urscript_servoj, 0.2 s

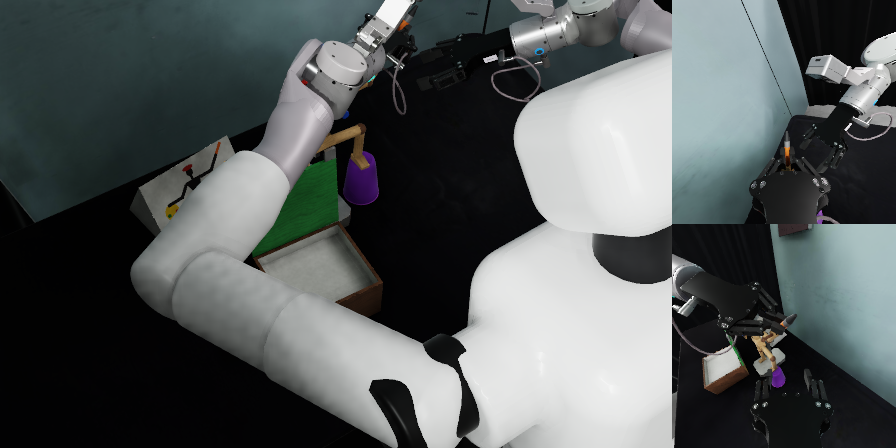R joints 64 60 -70 -80 67 15 37, 568 -160 249, 47 76 -45, 84 -55 -6, 59. L joints -83 21 82 -85 -58 25 -3, 586 -116 329, 57 -74 -36, -82 -47 -32, 9. Camera -246 435 1118, 55 -29 -79, -46 -89 1
servoj([1.1194, 1.0430, -1.2276, -1.3957, 1.1703, 0.2586, 0.6512]) # right
rq_move(49) # right
servoj([-1.4521, 0.3705, 1.4383, -1.4789, -1.0208, 0.4283, -0.0514]) # left
rq_move(223) # left

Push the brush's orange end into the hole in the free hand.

rq_move(176) # left
